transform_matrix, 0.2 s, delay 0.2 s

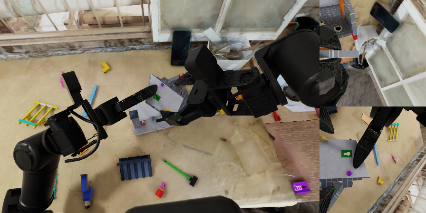R 396 -15 250, 36 63 -69, 87 -49 1, 95. L 420 16 264, 56 -80 -24, -27 -45 85, 14. Camera 164 16 718, 40 -3 -91, -7 -100 0
right matrix: 0.329 0.872 0.363 0.396 0.602 -0.490 0.630 -0.015 0.727 0.011 -0.686 0.250; gripper: 0.095
left matrix: 0.788 -0.267 0.555 0.420 0.410 -0.445 -0.796 0.016 0.460 0.855 -0.241 0.264; gripper: 0.014

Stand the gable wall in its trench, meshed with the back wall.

right matrix: 0.327 0.872 0.366 0.384 0.603 -0.490 0.630 -0.035 0.728 0.015 -0.686 0.273
left matrix: 0.788 -0.268 0.554 0.420 0.409 -0.445 -0.797 0.016 0.460 0.854 -0.241 0.264; gripper: 0.000
